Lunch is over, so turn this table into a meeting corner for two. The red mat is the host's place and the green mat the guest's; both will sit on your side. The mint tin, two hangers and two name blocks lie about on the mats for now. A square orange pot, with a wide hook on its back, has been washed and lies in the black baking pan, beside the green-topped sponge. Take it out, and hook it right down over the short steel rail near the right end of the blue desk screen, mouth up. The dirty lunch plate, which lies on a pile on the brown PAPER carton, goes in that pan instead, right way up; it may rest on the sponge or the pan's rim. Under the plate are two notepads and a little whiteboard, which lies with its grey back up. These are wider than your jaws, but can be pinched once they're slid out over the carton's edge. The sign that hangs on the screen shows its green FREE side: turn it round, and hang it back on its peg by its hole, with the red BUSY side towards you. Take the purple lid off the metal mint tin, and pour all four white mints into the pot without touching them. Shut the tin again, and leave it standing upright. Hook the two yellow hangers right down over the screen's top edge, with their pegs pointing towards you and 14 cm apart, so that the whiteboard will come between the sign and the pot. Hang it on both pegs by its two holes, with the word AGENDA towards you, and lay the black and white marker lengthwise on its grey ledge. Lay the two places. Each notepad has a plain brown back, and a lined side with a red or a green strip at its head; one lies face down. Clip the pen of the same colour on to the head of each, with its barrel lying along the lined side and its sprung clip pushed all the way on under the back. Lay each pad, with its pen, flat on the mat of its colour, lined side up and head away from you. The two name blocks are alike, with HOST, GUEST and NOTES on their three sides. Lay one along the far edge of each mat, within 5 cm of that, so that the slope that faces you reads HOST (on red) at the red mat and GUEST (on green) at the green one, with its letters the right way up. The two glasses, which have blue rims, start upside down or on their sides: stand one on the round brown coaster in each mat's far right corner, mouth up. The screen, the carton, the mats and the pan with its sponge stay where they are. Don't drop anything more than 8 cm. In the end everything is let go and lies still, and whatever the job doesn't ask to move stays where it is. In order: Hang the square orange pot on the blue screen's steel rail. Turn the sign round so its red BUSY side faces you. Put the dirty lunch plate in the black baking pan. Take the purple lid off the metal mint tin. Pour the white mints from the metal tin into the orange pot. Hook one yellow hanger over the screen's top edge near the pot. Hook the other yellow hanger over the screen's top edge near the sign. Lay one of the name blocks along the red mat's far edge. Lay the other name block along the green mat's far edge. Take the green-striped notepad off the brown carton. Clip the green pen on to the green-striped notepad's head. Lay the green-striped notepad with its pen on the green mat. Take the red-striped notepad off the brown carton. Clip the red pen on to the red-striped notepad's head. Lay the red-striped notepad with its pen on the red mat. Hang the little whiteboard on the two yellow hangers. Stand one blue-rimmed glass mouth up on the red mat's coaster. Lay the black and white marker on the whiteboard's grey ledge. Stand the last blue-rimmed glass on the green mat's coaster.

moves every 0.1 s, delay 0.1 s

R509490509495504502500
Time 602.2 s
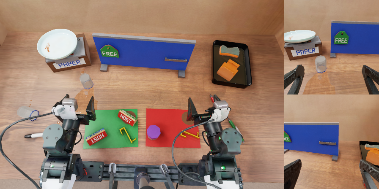C563 R557650323485501599599504515095 L443654327508507599600496492095

R518479519490508504500
R533471537479515506500
R544460550474520508500
R551469559469523509500
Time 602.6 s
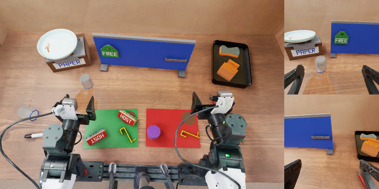C563 R565650333496529595599512501095 L443654327508507599600496492095

R555478562469525509500
R556489562470526508500
R557497563471526507500
R555506561473526506500
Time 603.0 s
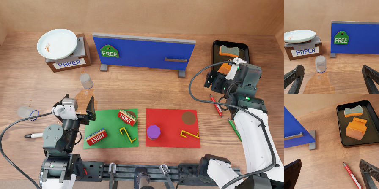C563 R582654351510572569594516470095 L443654327508507599600496492095

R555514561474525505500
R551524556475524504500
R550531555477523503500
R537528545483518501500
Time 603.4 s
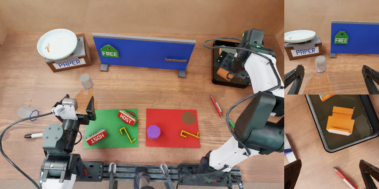C563 R597666367513594532583507444095 L443654327508507599600496492095

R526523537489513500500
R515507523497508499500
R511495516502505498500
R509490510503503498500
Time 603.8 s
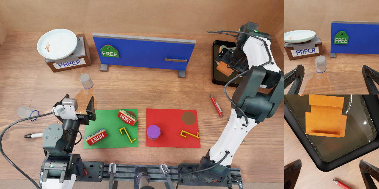C563 R602675374513597519578502437095 L443654327508507599600496492095

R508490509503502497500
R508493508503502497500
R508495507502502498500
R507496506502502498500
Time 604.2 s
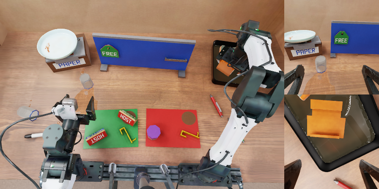C563 R603673375514597520577502436095 L443654327508507599600496492095

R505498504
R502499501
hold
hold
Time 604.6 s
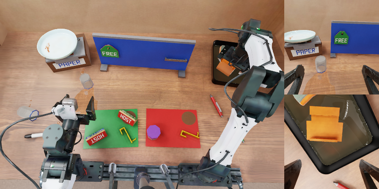C563 R604672376516597521576501435095 L443654327508507599600496492095

hold
R496502508
R493503514
R494505515
R496506512499501501500
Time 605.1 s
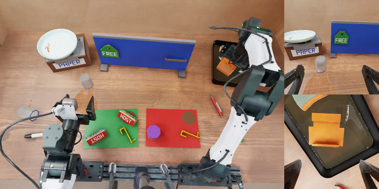C563 R606673379517596522575502434095 L443654327508507599600496492095

R496506512
R496505512500501500500
R496506511
R495507509499501500500
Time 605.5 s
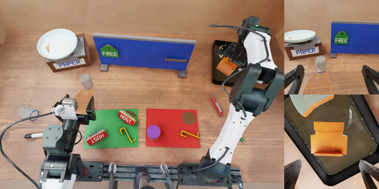C563 R607674383517596522574502432095 L443654327508507599600496492095

R494506507
R495506503
R497506501
R498506500499500501500
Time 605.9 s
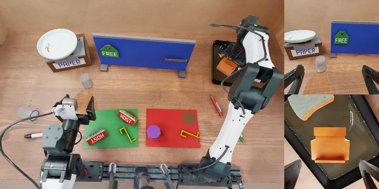C563 R608676385517596521573502431095 L443654327508507599600496492095

R500508500
R500508500
R498505500
R497504500
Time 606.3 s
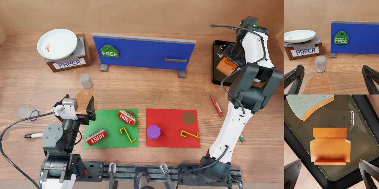C563 R608677385517596521572502431095 L443654327508507599600496492095

R497504499
R497504499
R497503499
R497503499
R497503499
R497503499
R498507500
R500511500
R500515500
R500517498
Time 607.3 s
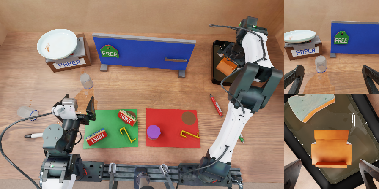C563 R608678387518596523572503431095 L443654327508507599600496492095

R499519498
R499518498
R500517498
R500516497
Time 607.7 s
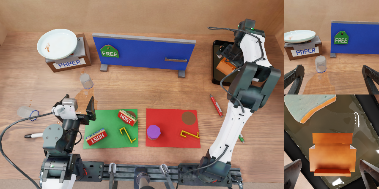C563 R609682388518596522572503431095 L443654327508507599600496492095

R500514497
R500514496
R500514496
R501514496
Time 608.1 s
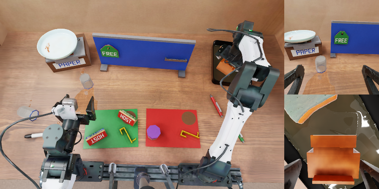C563 R609685388518596522572503431095 L443654327508507599600496492095

R500512495
R500509495
R500507495
R500507495
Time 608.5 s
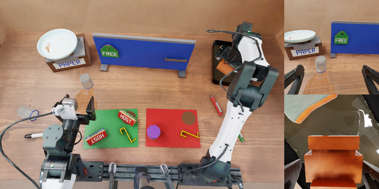C563 R609686388518596522572502431095 L443654327508507599600496492095

R500507495
R500506495
R500505496
R500503498
R500502498
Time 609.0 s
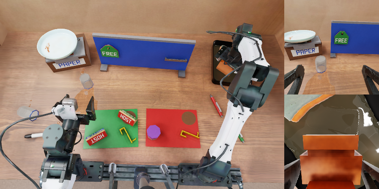C563 R609688387517596521572502431095 L443654327508507599600496492095

hold
hold
hold
hold
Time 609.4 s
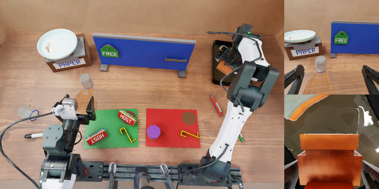C563 R609688387517596520573502431095 L443654327508507599600496492095

R500499500500500500460
R500499500500500500460
R500499500500500500460
R500499500500500500460
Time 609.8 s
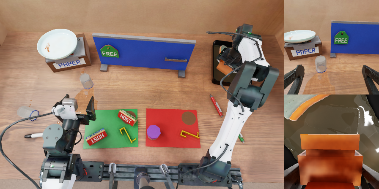C563 R609688387517596520573502431076 L443654327508507599600496492095

R500499500500500500460
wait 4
R501480503502500499490 L503497500495504506500
R501460505503500499490 L506495501490509511500
R502443508505500498490 L514492502484519519500
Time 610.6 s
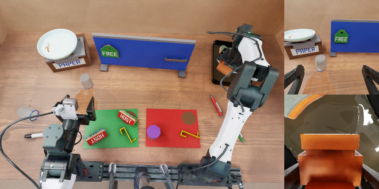C563 R608686384515598516573500431076 L443656327510515598600499491095

R503433514509500497490 L521487502481528523500
R481439504508491502490 L528488503481538523500
R460447494506481507490 L532487503484544521500
R443453483509468511490 L535486503489550516500
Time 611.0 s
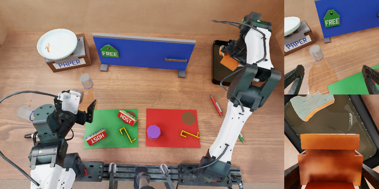C563 R606673384512598517576502435076 L448658327528547583592511462095

R430448478514459512490 L537484503492553511500
R423449474517452514490 L537482504498554502500
R422456471517450515490 L537480505503554494500
R422466469518449515490 L540479504511552482500
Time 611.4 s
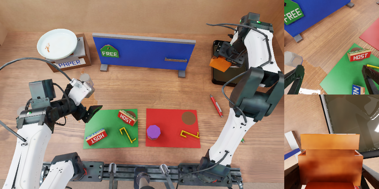C563 R586664375489596526594519471076 L458659326561564547561499421095

R422471467518449516490 L544478504516548472500
R421471466520449517490 L543483502517534471500
R421470466523449518490 L540490501515521473500
R421471465525450519490 L535490501513511481500
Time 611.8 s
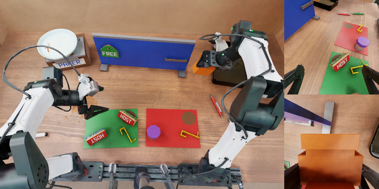C563 R564661364461588525592535520076 L470658327587545522526497404095

R421472464526451520490 L531495499505506488500
R422474462527452522490 L520495497498502492500
R423475461528453523490 L511494494495501493500
R424477459529455525490 L505495494495500494500
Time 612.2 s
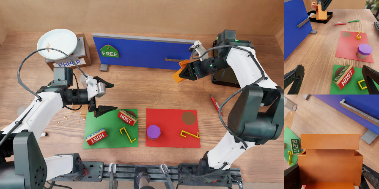C563 R542660354435575516564542565076 L477658327590537521522501402095

R424477458530456527490 L505495495498501495500
R425482457528458529490 L504495496499501496500
R426487456526460531490 L504495496499502496500
R428489455525462533490 L504496496500502496500
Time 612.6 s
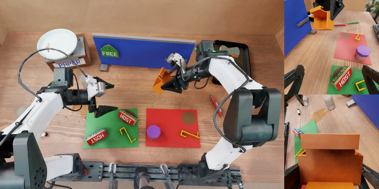C563 R518661343417555500520530593076 L477658327591536520522499402095

R429490453523463534490 L503497497
R446495462517471529490 L501498500
R462499471512479523490 L499497503501499500500
R480496483506489515490 L498498504
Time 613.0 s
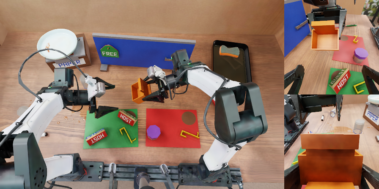C563 R500662334408535483484505599076 L478657326592533519521498402095

R489492487502493510490 L498499503
R494491490499496506490 L498499503
R495492492499496505490 L498499503
R495493492499497505490 L498499503
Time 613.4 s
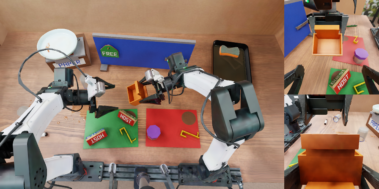C563 R498662333407531481481502598076 L478657326592533519521498402095

R495493492500497504490 L499499503
R496494493499497503490 L499499503
R498494496 L499500502
R499495499 L499500502
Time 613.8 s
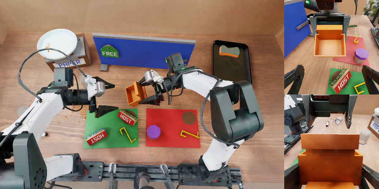C563 R497661331406528478478503598076 L478657326592533519521498402095

R499496501
R499497501
R499497502
R500497502
